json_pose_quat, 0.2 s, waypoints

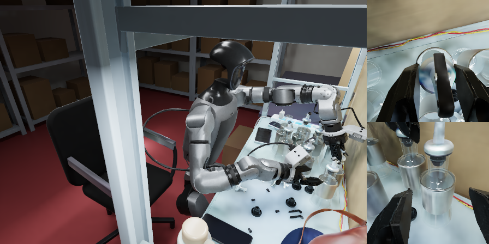R 352 -24 129, 76 62 -22, 63 -78 -1, 56. L 416 84 151, 42 -8 -90, -19 -98 0, 34. Camera 307 -717 610, -48 75 -46, 84 54 0
{"right": {"position": [0.352, -0.024, 0.129], "rotation": [0.213, -0.738, -0.257, -0.587], "gripper": 0.056}, "left": {"position": [0.416, 0.084, 0.151], "rotation": [0.020, 0.971, -0.093, 0.219], "gripper": 0.034}}

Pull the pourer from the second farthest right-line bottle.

{"right": {"position": [0.354, -0.022, 0.128], "rotation": [0.211, -0.739, -0.254, -0.587]}, "left": {"gripper": 0.000}}
